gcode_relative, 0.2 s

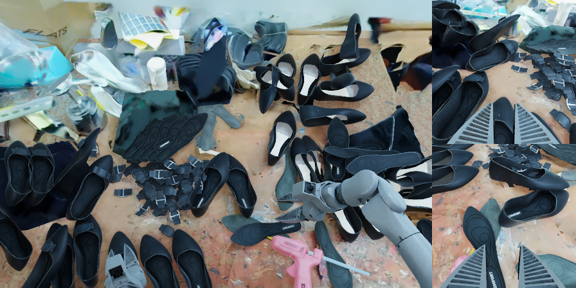R 434 -261 108, 13 53 -84, 98 -20 3, 51. L 306 227 130, 71 30 -64, 39 -92 -1, 30. Camera 24 -43 1277, 49 -1 -87, -2 -100 1

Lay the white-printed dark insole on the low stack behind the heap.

T1 G91 G1 X-14.0 Y-41.4 Z-17.7 A-1.6 B1.3 C6.9 S51.7
T2 G91 G1 X0.0 Y0.0 Z0.0 A0.0 B0.0 C0.0 S30.7
